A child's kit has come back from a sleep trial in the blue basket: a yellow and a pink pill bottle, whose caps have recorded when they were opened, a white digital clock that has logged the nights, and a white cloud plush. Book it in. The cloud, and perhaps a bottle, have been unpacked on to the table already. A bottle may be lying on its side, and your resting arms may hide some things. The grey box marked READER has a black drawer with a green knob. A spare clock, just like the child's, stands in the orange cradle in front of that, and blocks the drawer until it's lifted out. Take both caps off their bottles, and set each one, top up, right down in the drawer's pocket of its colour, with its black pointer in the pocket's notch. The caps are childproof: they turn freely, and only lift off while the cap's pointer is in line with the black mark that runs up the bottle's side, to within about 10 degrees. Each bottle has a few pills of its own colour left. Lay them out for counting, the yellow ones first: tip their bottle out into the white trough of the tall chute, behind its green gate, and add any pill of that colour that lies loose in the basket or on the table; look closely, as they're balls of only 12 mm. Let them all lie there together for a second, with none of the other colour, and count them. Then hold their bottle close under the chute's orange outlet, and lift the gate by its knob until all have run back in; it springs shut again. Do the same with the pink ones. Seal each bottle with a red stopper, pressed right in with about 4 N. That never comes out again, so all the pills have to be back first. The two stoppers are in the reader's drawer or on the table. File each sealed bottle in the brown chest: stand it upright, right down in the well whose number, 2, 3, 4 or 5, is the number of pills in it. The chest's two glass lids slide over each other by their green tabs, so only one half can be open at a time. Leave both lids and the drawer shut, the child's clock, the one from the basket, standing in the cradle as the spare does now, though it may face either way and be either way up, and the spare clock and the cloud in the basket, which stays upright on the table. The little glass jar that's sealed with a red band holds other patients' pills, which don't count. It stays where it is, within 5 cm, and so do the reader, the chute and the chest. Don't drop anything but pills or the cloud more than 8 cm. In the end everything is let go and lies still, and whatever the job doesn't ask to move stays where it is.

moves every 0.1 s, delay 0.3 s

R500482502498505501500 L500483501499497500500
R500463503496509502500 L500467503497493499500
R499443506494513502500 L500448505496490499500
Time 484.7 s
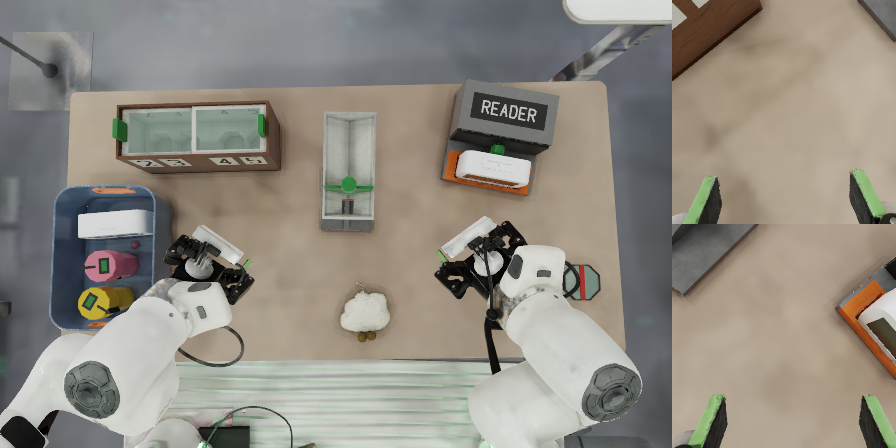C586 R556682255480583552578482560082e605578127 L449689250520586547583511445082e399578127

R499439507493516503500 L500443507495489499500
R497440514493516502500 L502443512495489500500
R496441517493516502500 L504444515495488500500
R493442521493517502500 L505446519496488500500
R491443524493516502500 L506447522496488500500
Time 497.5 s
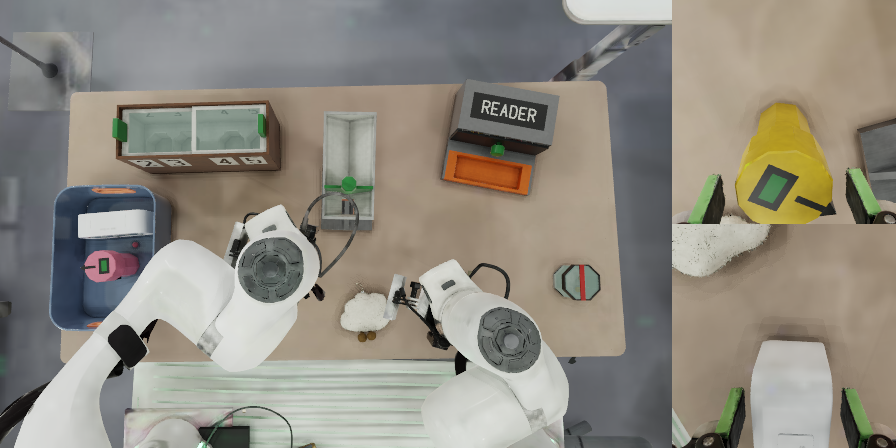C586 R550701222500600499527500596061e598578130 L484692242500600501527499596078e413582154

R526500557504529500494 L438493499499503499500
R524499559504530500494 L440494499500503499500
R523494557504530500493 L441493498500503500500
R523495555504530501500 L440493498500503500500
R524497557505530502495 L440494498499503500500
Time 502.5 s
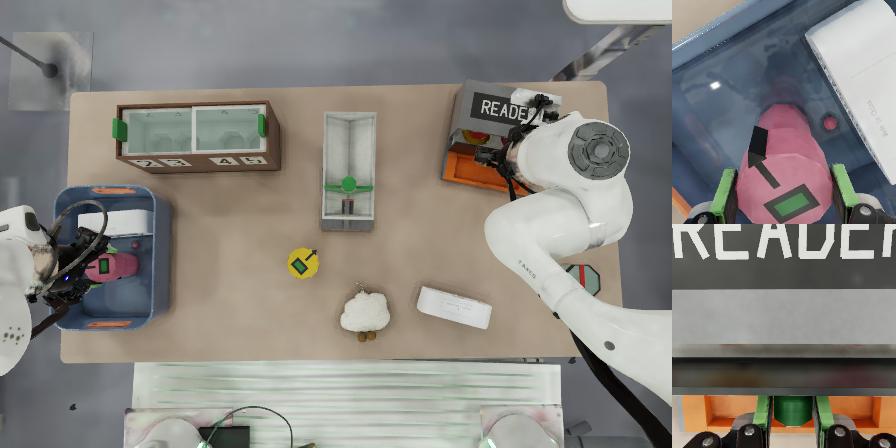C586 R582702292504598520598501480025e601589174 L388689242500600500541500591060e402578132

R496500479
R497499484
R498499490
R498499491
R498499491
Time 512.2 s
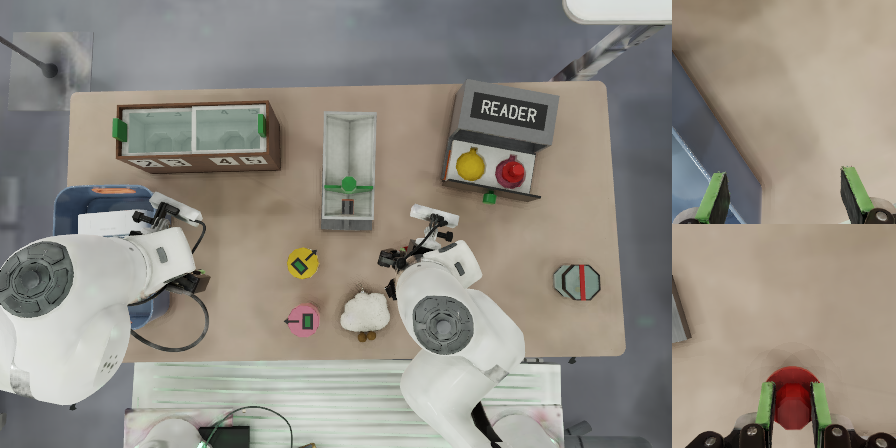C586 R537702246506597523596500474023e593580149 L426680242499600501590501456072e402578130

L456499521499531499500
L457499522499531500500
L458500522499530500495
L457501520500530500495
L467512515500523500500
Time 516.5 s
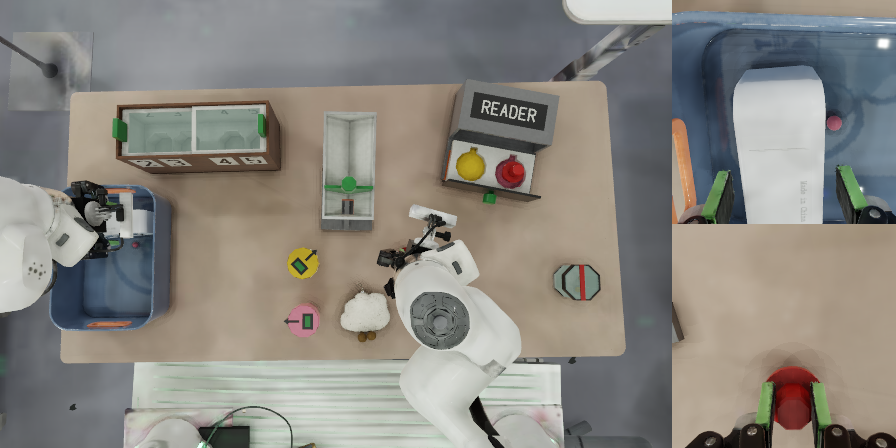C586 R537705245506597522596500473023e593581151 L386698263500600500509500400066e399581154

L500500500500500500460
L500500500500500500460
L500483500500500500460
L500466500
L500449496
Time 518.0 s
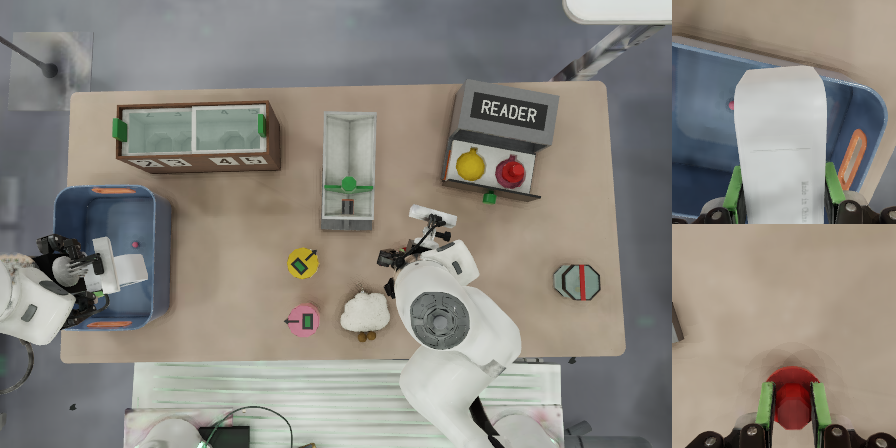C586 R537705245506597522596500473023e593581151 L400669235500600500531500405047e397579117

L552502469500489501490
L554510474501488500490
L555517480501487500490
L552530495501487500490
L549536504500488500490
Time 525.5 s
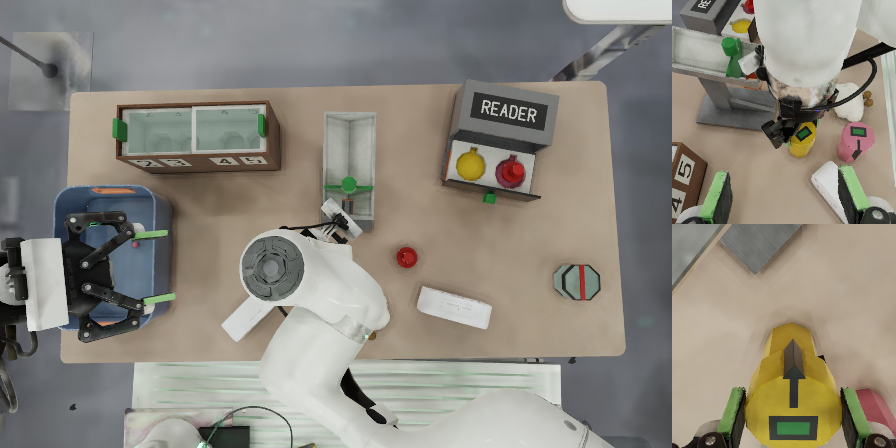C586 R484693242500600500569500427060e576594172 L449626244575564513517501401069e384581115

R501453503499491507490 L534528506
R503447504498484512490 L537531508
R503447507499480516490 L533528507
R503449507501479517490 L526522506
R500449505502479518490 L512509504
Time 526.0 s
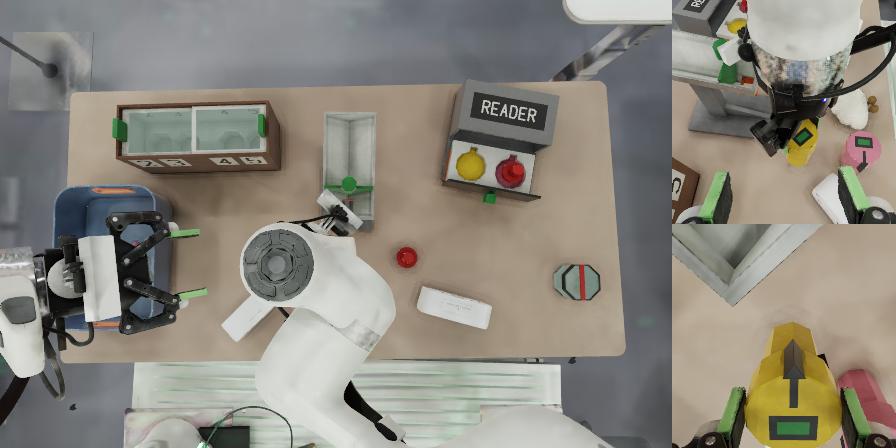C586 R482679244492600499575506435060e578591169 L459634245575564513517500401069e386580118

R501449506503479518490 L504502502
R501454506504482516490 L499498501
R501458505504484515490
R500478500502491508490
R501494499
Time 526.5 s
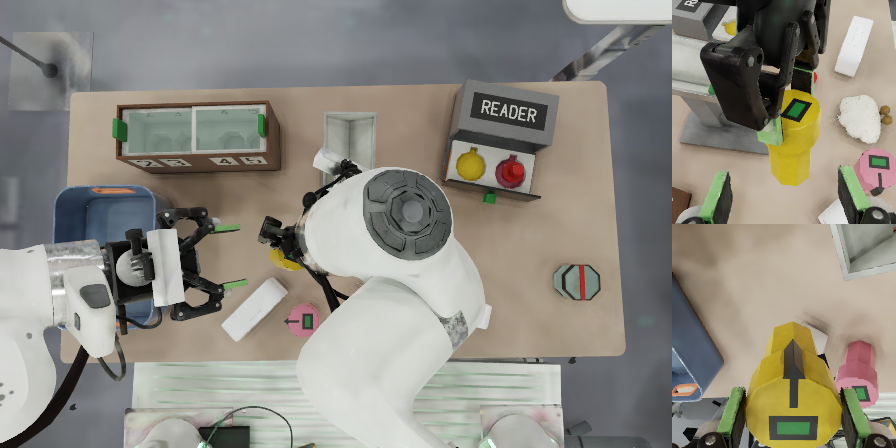C586 R483652249462592494588534468060e587585163 L468641247575564513517501401069e388579123

R499502498
hold
hold
hold
hold
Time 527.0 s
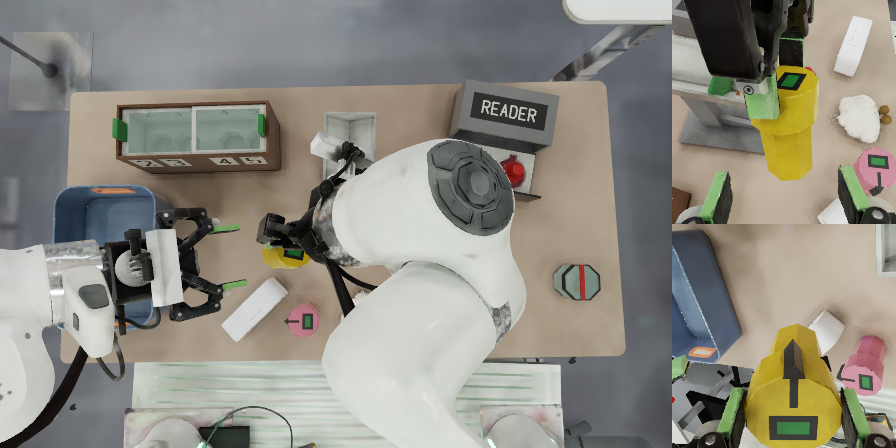C586 R483644249454588491587544479060e589584162 L467641247575564513517501401069e389579123

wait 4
L509508501498501496500
L519517502496502493500
L522521504497501495500
L519515504
L514507502
L507505501
L506506501
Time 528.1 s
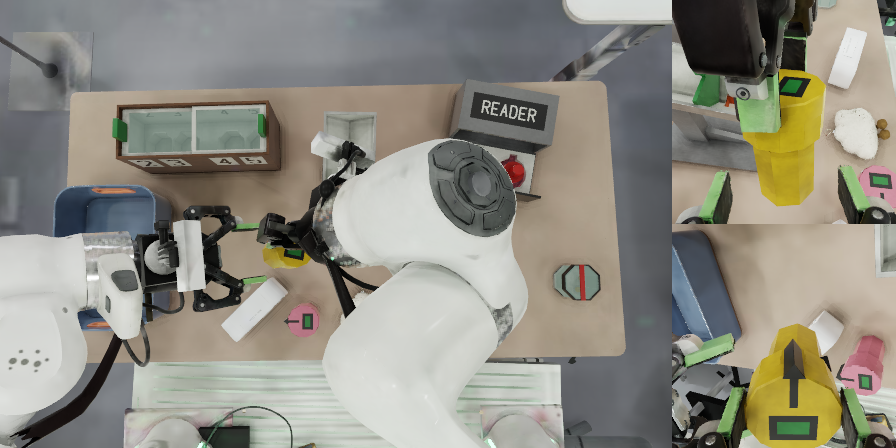C586 R483644249454588491587544479060e589584161 L475648248580560509515495401069e392578129

L507504500
L509506501
L507506501
L506504501
L506504501
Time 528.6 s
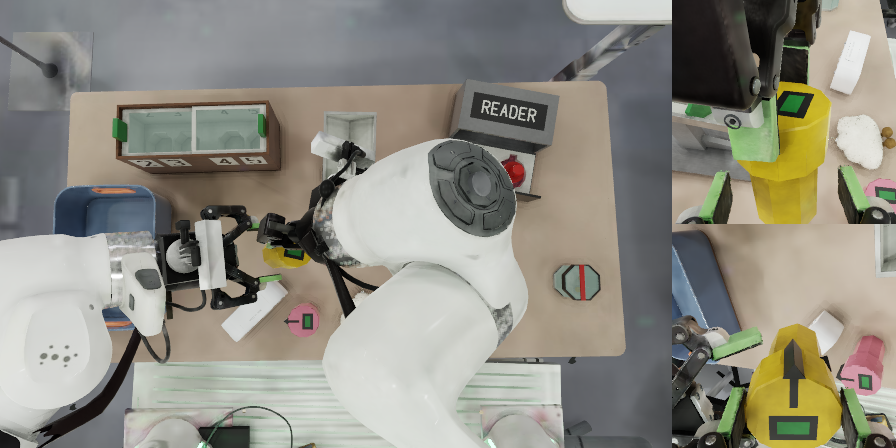C586 R483644249454588491587544479060e589584161 L479651248580560509515495401069e393578131

L506505501
L504503501
L501501501500500500460
L500500501500500500460
L501501500500500500460
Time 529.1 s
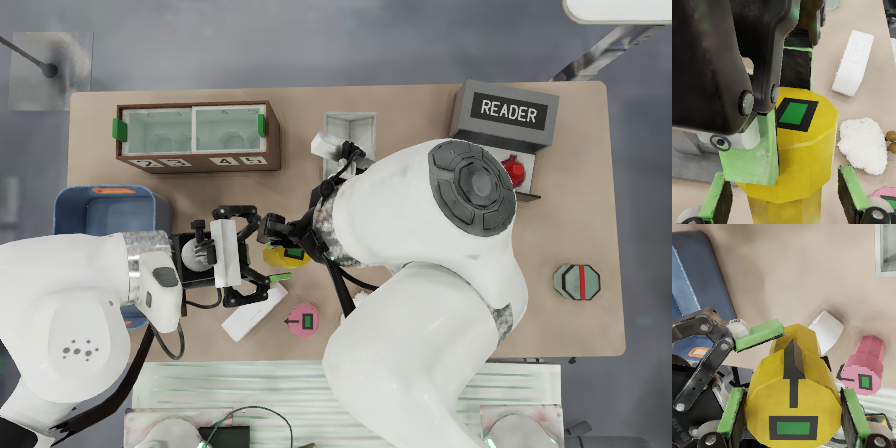C586 R483644249454588491587544479060e589584161 L482653248580560509515495401069e395578133

L501500500500500500460
L501500500500500500460
L500500500500500500460
L500500500500500500460
L500500500500500500460
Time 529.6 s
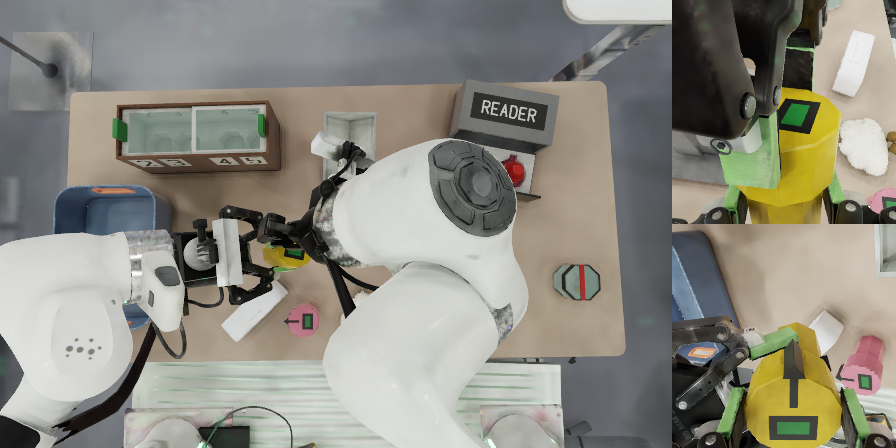C586 R483644249454588492587544479060e589584161 L482653249580560509515495401047e395578134

R499502500
R498503499
R498502500
R498502500
R499501500492516499490
R499501500484532497490
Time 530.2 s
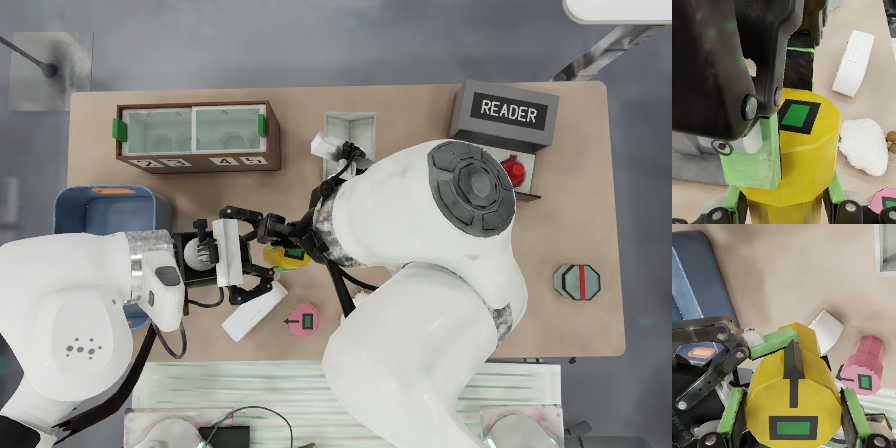C586 R483644249454588492587544479060e589584161 L482654248580560509515495401047e395578134

R498501499482535497490
R498501498482534497490
R498502499481535497490
R498501498481535497490
R498501499482535497490
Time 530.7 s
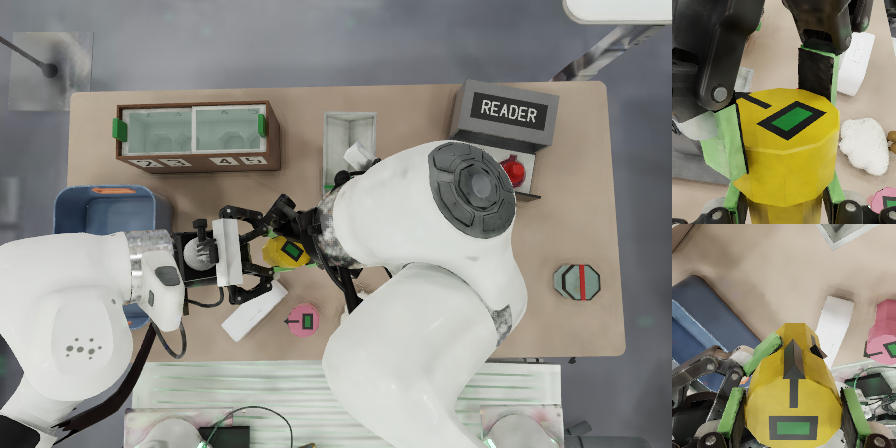C586 R483644250454588492569530434060e589584161 L482654249580560509515496401047e395578134

R498501499482535497490
R498501499490519499490
R498501499498503500490
R498502499
R498502499
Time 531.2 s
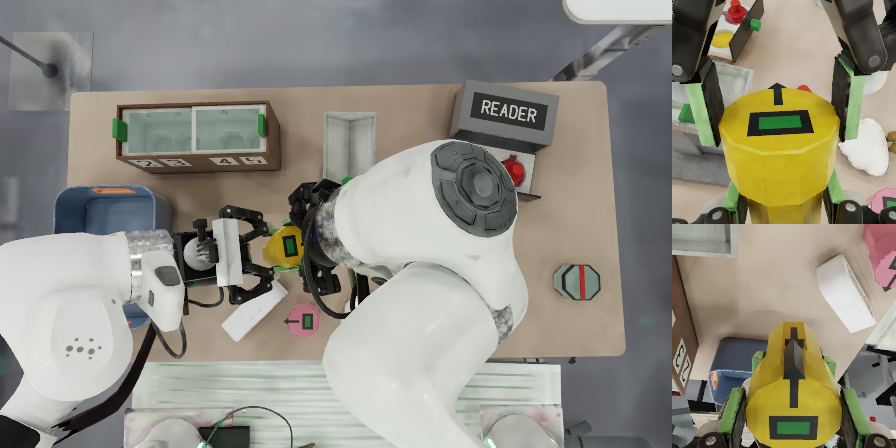C586 R483644250454589492515499401060e588584161 L482653249580560509515496401047e395578134

R498502499
R498502499
R498501499
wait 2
R500498500
R501496500
R502495500
R503494500
R503493500 L499503500
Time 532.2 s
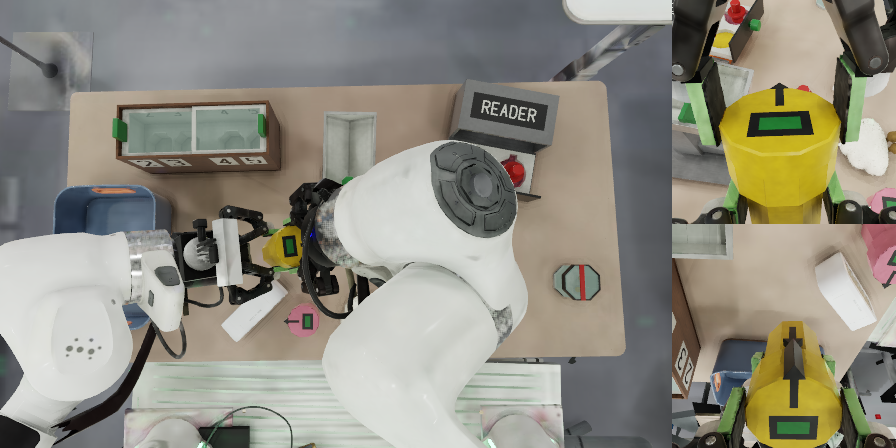C586 R483644250454589492513498401060e588584161 L482653249580560509515496401047e395578134

R503493501 L499503500
R504493501 L499502500
R504492501
R504492501
R503496500
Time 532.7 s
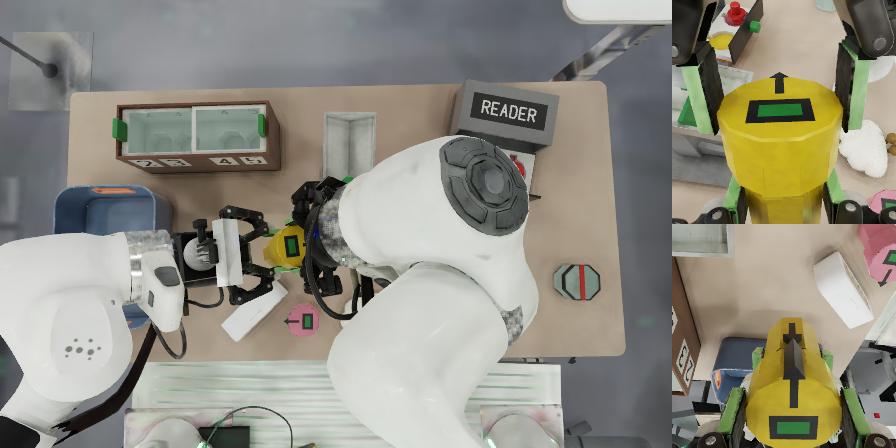C586 R484642250454588492514498401060e589584160 L483653249580559509515495401047e395578134

R502499500
hold
R501499501
R501499501
hold
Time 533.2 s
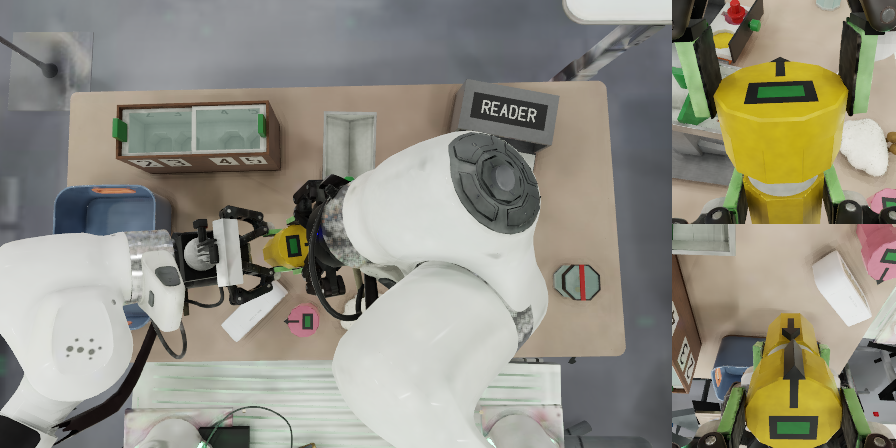C586 R485640249454588491514498401060e589584160 L483653249580560509515495401047e395578134

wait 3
R512490504501498499490
R524480509503495499490
R542493518506489496490
R550514523508483494490
R550532527509481493490 L510496511492492498490
R549531527509481493490 L520492523484484496490
R548531524508481493490 L529490531480481496490
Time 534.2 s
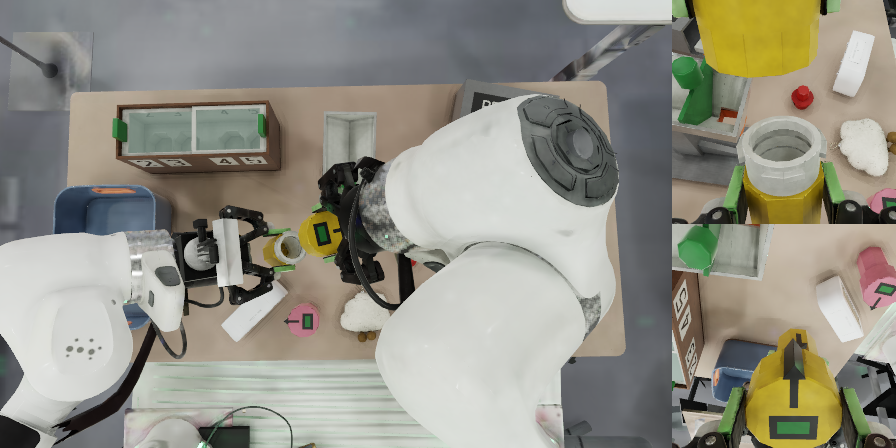C586 R498636255458591492526504404060e591583160 L483653249580560509515496401047e396578135

R548532525507481493490 L529490532479480496490
R549534526507480493490 L527488531479480495490
R548533526507480493490 L527488531479480493490
R548532526506480493490 L528491531479480493490
R548532526505480492490 L528492531479480493490
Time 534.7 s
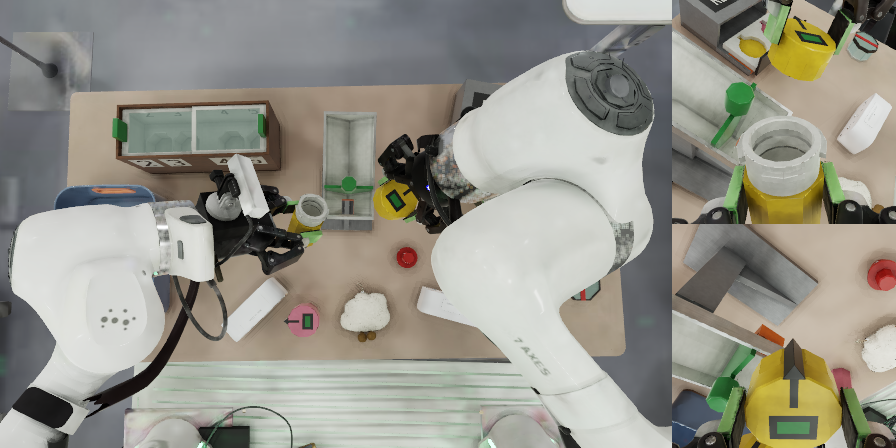C586 R525653269473596494561512421060e594585165 L493649261580558515543463418047e403579143

R548533526505480492490 L527494529479481493490
R548532527504479493490 L526496529479481493490
R549533526503479493490 L522507525478481492490
R548534527503480493490 L519515521479482492490
R535537521502485494490 L510517513480488492490
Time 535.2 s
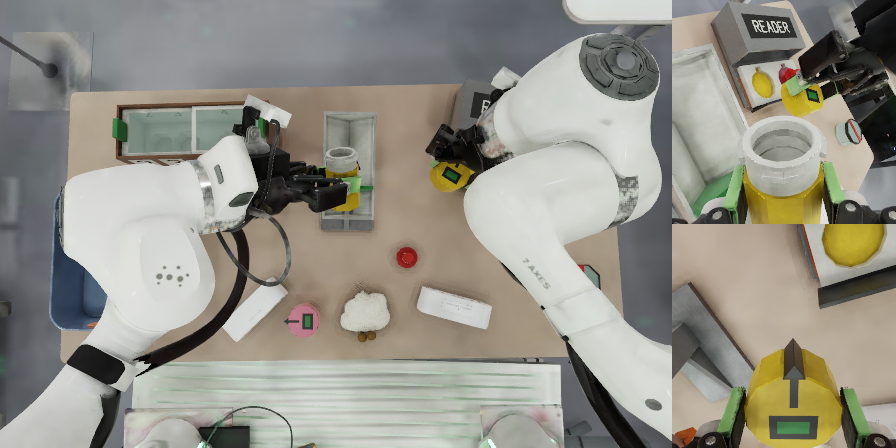C586 R552670282488599496587508452060e597588172 L507645277581555523559429461047e413582154

R523539514501490496490 L505511508482493493490
R510539507501494498490 L500505504482498493490
R504537504 L500502503482500493490
R500520500 L500501503484500493490
R499505501 L500499504487500494490
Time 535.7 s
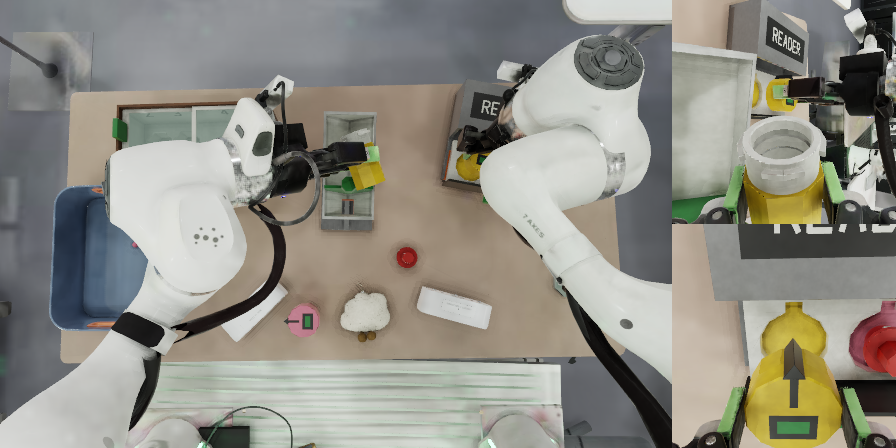C586 R571690292499600497598501479060e599594181 L513650284583552521552415505047e420587163

R499497501 L501500502488500494490
L500500502488500494490
L499500503488501495490
L501498503488501495490
L501498504488500495490
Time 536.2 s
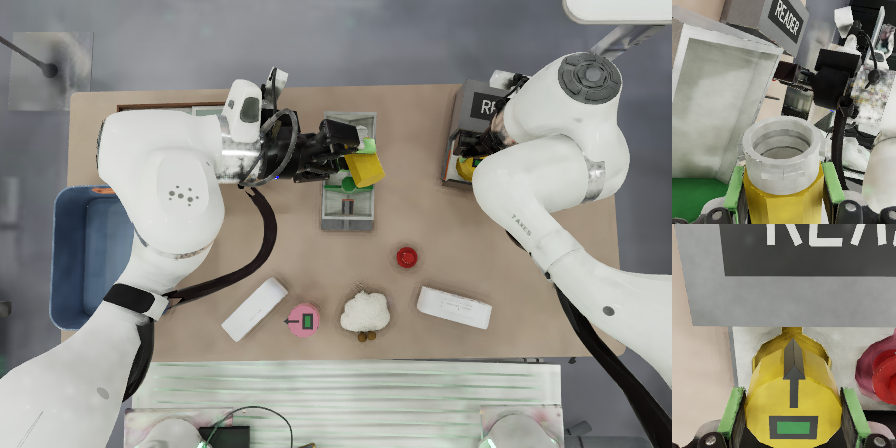C586 R571697293499600498598501480060e599595183 L513651285588546508542414530047e420590170

L500500504488500495490
L500498504485501493490
L499496506482500492490
L498497507482500492490
L500495505483500492490
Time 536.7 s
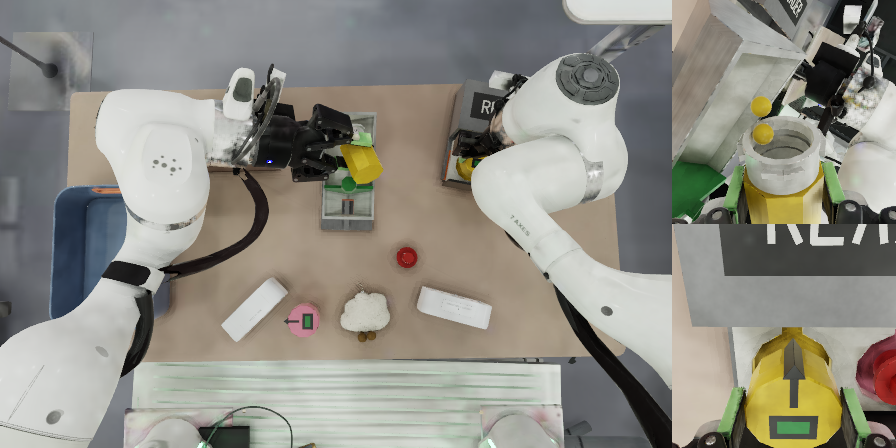C586 R571697293499600498598501480060e599595183 L512651286592538498534420550047e421595176

L502496503491501495490
L501499502
L502498500
hold
hold
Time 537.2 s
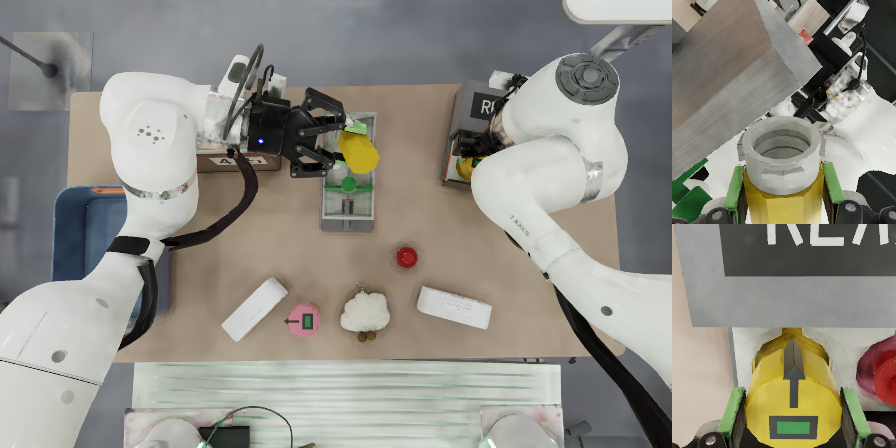C586 R571697293499600498598501480060e599595183 L511650289596526489526432569047e420600184

hold
hold
hold
hold
hold
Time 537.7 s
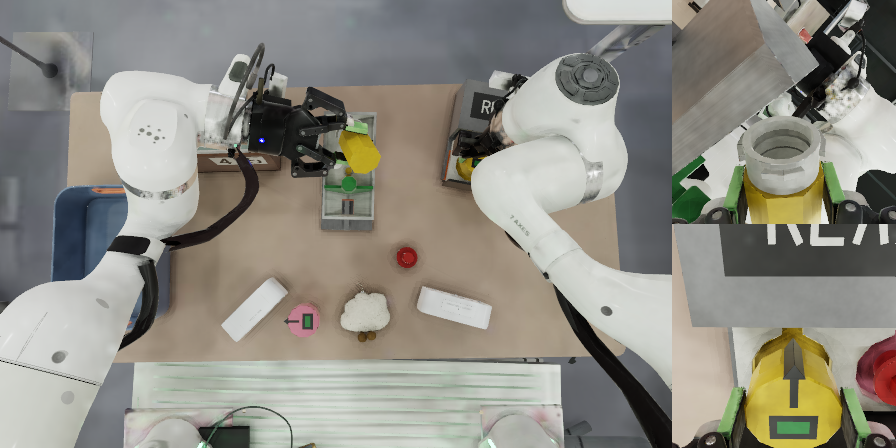C586 R571697293499600498598501480060e599595183 L512649288596526489526432568047e420600184

hold
hold
hold
R500503500
R500506500
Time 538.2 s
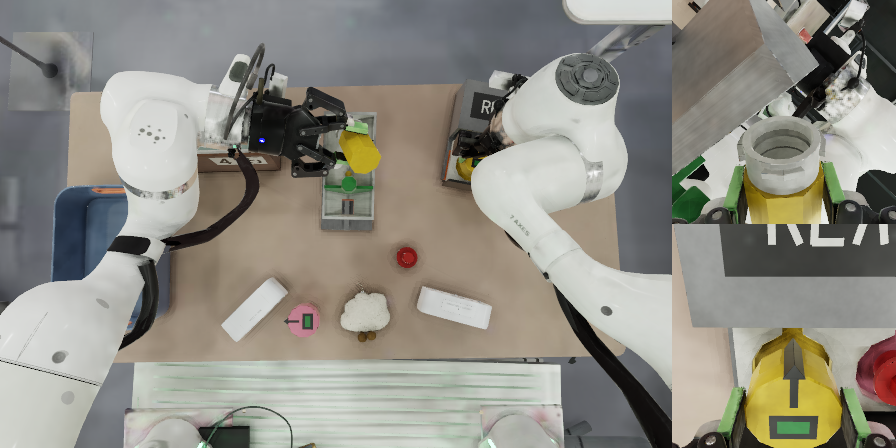C586 R571697293499600498598501480060e599595183 L512649288596526489526432568047e420600184

R500506500
R500505500501500499490
R500505499
R500505499
R501505499
R501505500
R500505499
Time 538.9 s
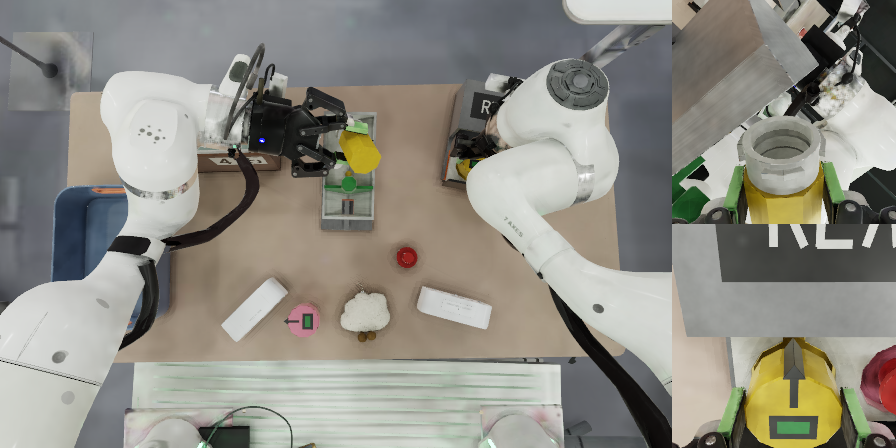C586 R571700293500600498598500480060e599596184 L512649288596526489526432568047e420600184

R500506500
R500506500
R500505500
R500505499
R500505499
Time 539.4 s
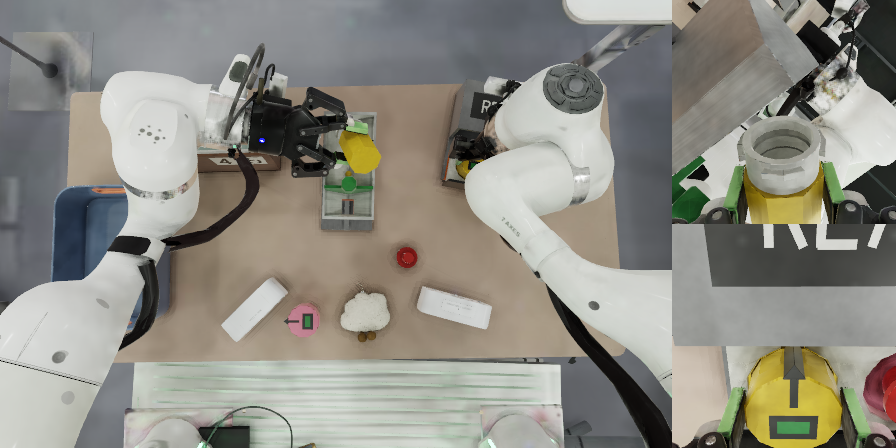C586 R571703293500600498598500480060e599596185 L512649288596526489526432568047e420600184

R500505499
R500505499
R500500500
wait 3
R500500500500500500514 L486499502511502499490
R500500500500500500512 L473497503522504498490
R500499500500500500512 L461496503527505498490
R500499500500500500508 L462496501529507498490
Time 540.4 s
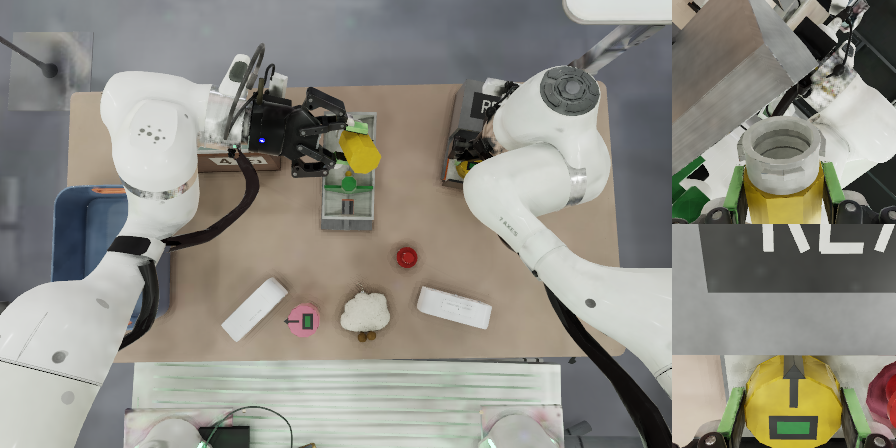C586 R571704293500600499598500480060e599597185 L511649289596526489526429566047e419600184

R499484499 L467497498529507498490
R498468499 L469497495530507498490
R487451495500499500495 L474498486530506499490
R477449492499498500495 L478500478529506499490
R467452489499497500488 L488512476529506499490
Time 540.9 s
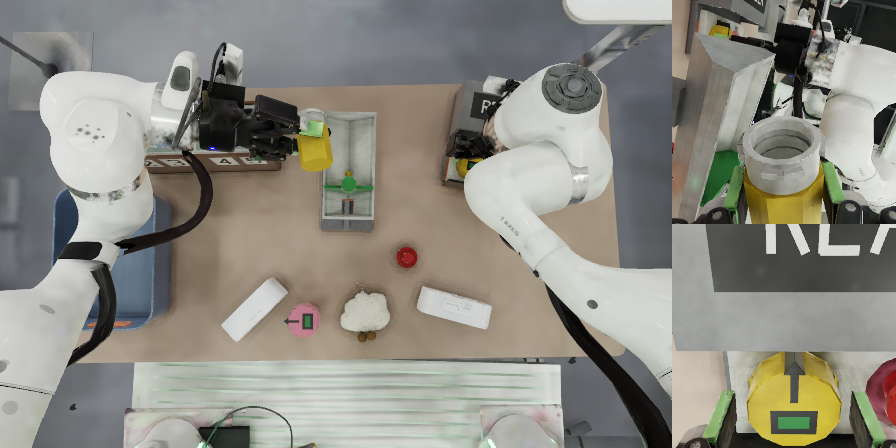C586 R571700293500600499598500480072e599596184 L493647290596527493527405517047e414596180

R465452490500497500493 L493522479530506500490
R462453489500497501488 L497531483530507500490
R460454488500496501493 L497530484530507500490
R457460488500496500486 L496532487529506500490
R454463487500497500490 L496532487529506499490
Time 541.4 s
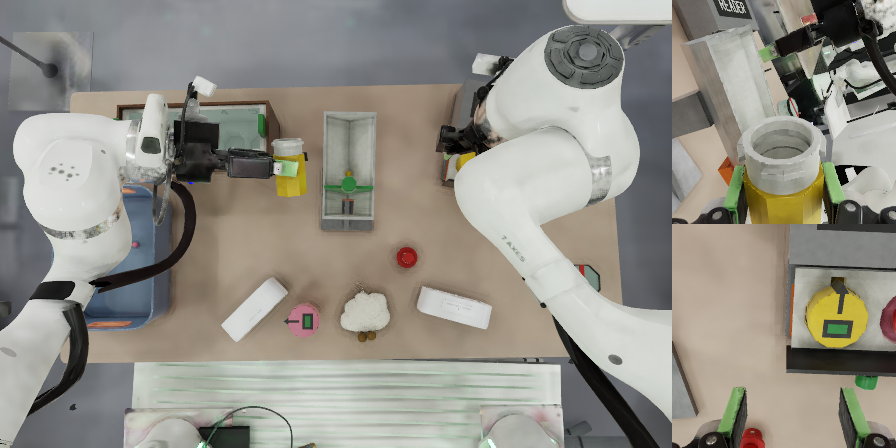C586 R556674289500600499599500484059e595592178 L485652280596529497525412459047e409589171

R450469486500497499491 L498533488530506499490
R449473488500496500500 L497534489530506500490
R445481487500496500500 L497535490530506500490
R444485486499497500500 L497535490530507500490
R450493488500498499500 L503538492527506500490
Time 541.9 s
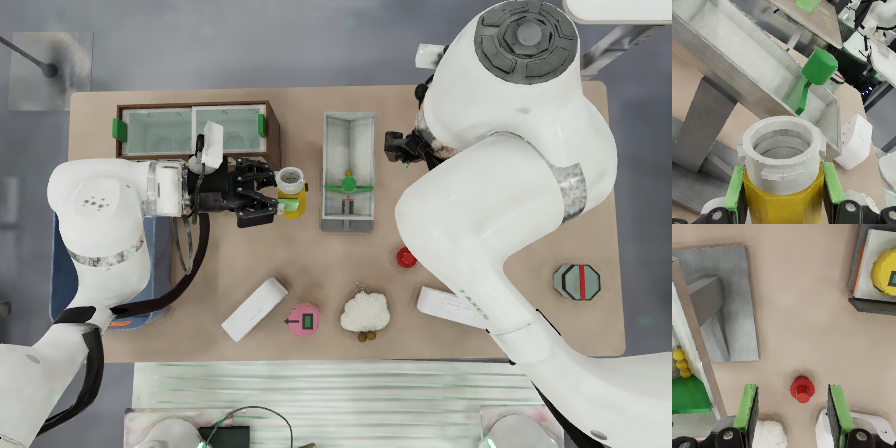C586 R531654282500600500600500492044e588593177 L484670273596529502517450415047e409588169

R458497491500498500500 L510538494524505501490
R480499496 L522533498514503500490
R496498500 L528527501505501500490
R504498502 L518513504
L505502504
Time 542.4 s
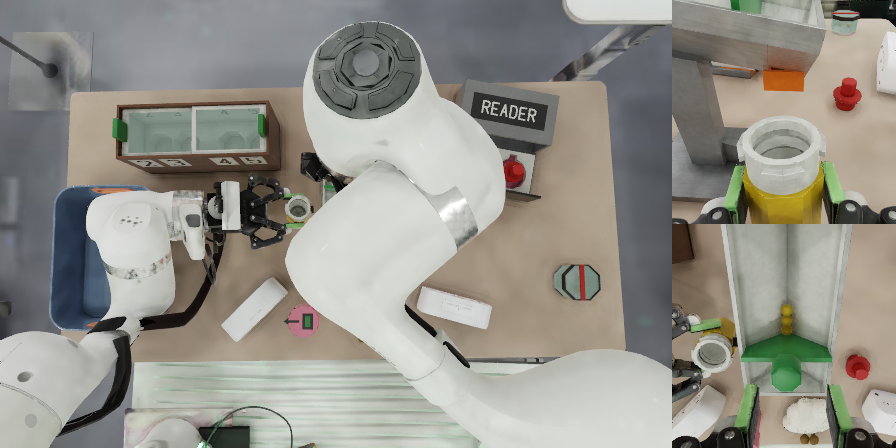C586 R505649275500600500600500497044e577600182 L486689267595529506507497400047e411590173

L496496502
L498499500
hold
hold
hold
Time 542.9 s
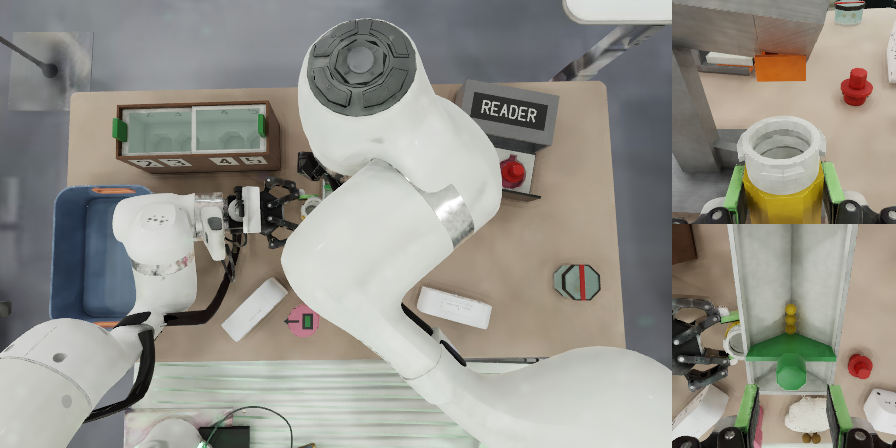C586 R505649275500600500600500497044e576601182 L491694268595529506506500400047e414593177

hold
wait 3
L511500500499499500490
L521500500
L527500501500499499490
L521501502
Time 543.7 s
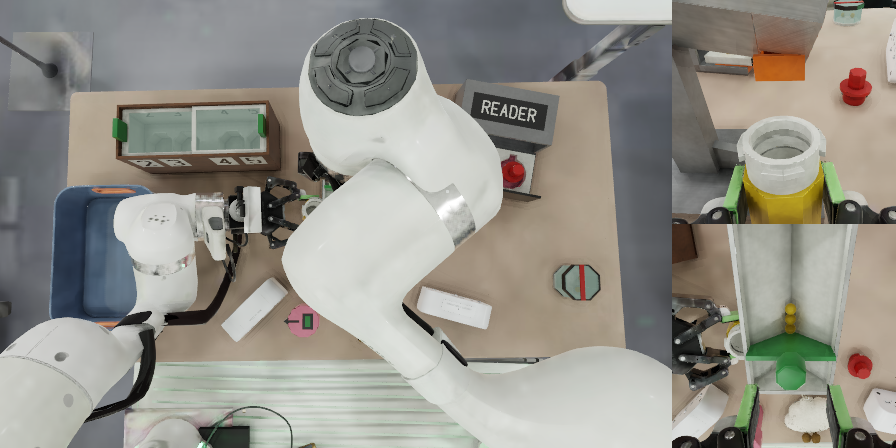C586 R505649275500600500600500497044e577601182 L492694268595529506506500400047e415593177

L513501502
L507500501
L508499501
L508500501
L509500501
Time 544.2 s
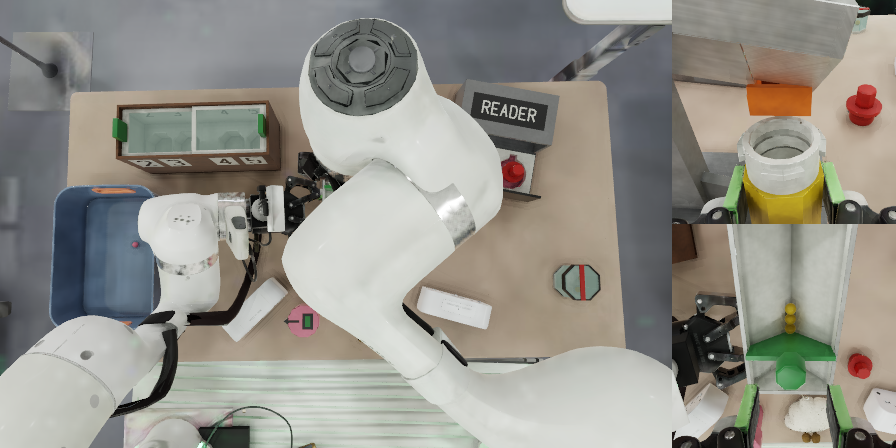C586 R505649275500600500600500497044e577601182 L502694269596528506507499400047e418595178

L508500501
L507500501
L508500501
L507500500
L504500501
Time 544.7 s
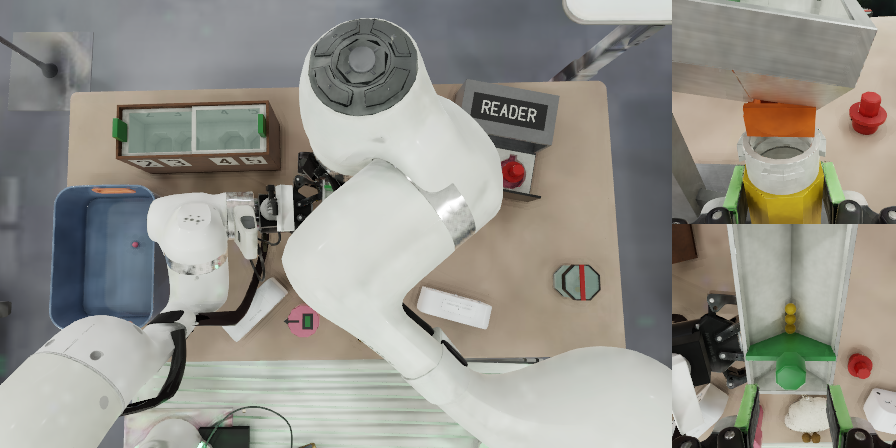C586 R505649275500600500600500497044e577601182 L506694269596528507507499400047e419595178

hold
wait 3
R500508499
R499515499
R499517499
R500508500
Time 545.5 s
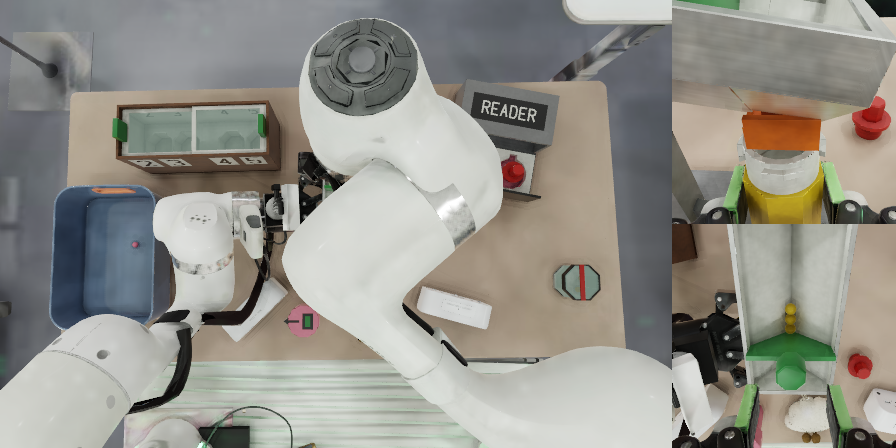C586 R505649275499600499600500497044e577600182 L508694269596528507507499400047e420596179

R501504500
R500505500
R499509500
R500508500
R501506500
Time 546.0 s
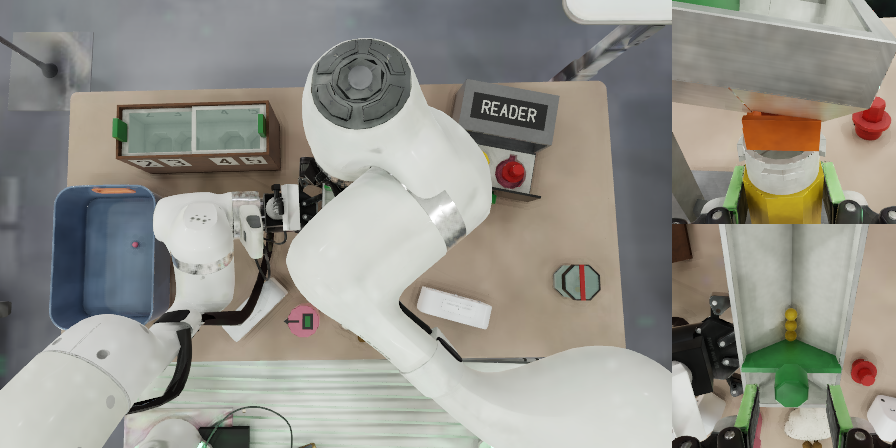C586 R505654275499600499600501497044e578599181 L508694269596528507507499400047e420596179

R500506500
R499505500
R500503500500500499460
R500501500500500499460
R500500500500500500460
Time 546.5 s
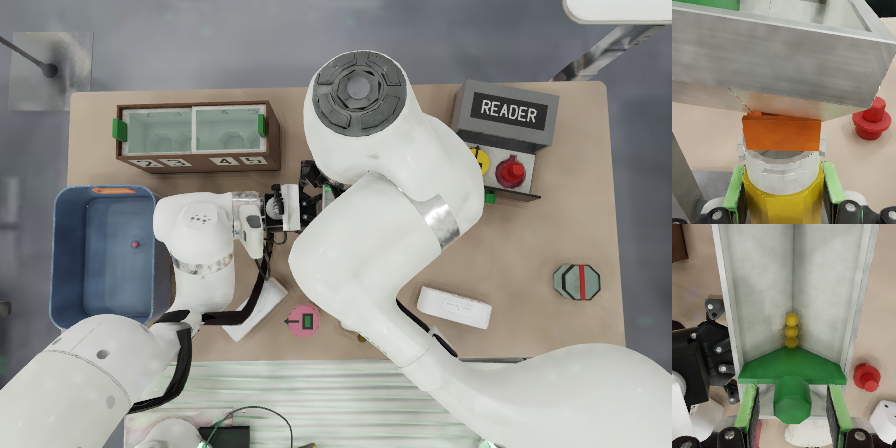C586 R505658275499600499600501497044e578599181 L508694269596528507507499400047e420596179

R500500501500500500468
R500500501500501500475
R500500501500501500475
R500494501500500500475
R500488501
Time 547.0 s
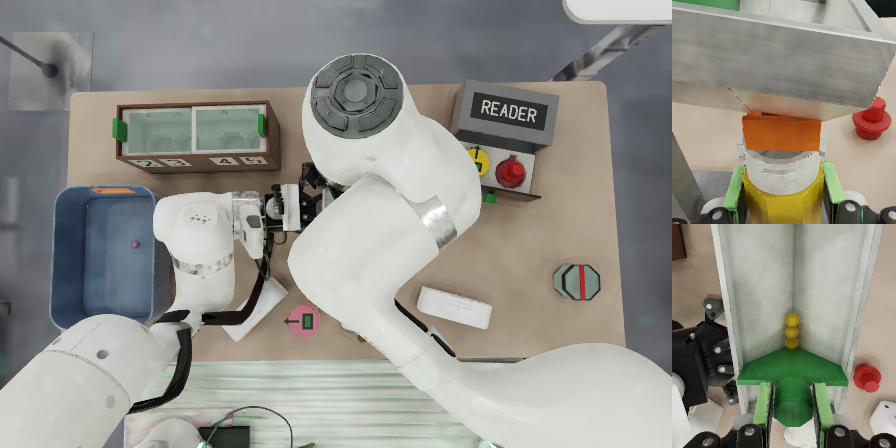C586 R505659274500600499600500498025e578599181 L508694269596528507507499400047e420596179

R500484501
R500484501
R500491501
R500497501
hold
